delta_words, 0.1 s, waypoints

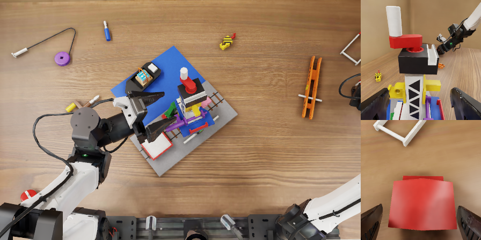R 565 863 369, 13 72 69, 98 1 -21, 78. L -43 670 249, 91 3 42, 42 -3 -91, 62. Camera 890, -1 95 31, 100 1 0

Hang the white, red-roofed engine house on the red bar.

R right 3 up 7 away 8 tipaway 1 cw 1 tipright 1 open 1 L right 1 away 1 tipaway 0 close 1
